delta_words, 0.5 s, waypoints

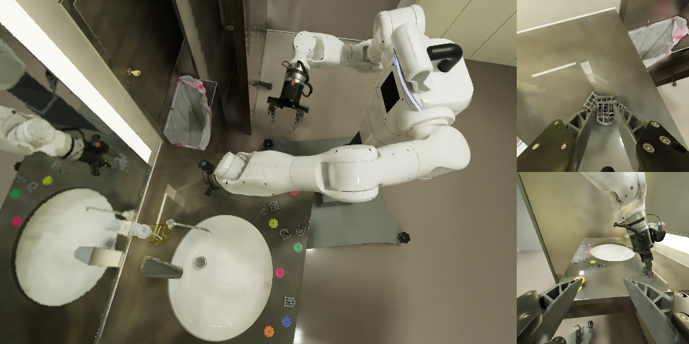R 82 929 464, -26 26 -93, -96 0 27, 58. L -164 1041 314, -36 91 23, 50 -2 87, 30. Camera 1071, 0 95 31, 100 0 0

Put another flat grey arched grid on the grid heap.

R right 0 tipaway 0 open 1 L left 9 down 7 away 3 tipaway 0 close 6
